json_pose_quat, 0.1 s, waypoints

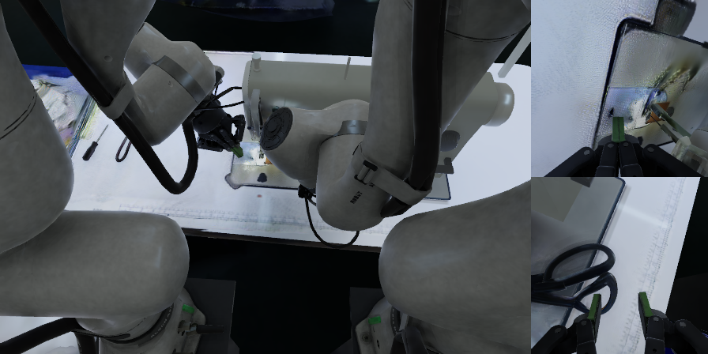R 238 -178 33, 6 -57 -82, -92 -35 18, 45. L 377 115 23, -5 -46 -89, 24 -87 43, 0. Camera -105 0 723, 51 6 -86, 6 -100 -3
{"right": {"position": [0.238, -0.178, 0.033], "rotation": [0.235, 0.798, -0.521, 0.191], "gripper": 0.045}, "left": {"position": [0.377, 0.115, 0.023], "rotation": [0.230, 0.965, 0.112, -0.051], "gripper": 0.000}}

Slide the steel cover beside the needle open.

{"right": {"position": [0.238, -0.182, 0.029], "rotation": [0.237, 0.800, -0.516, 0.192]}, "left": {"position": [0.379, 0.112, 0.014], "rotation": [0.230, 0.966, 0.110, -0.038]}}
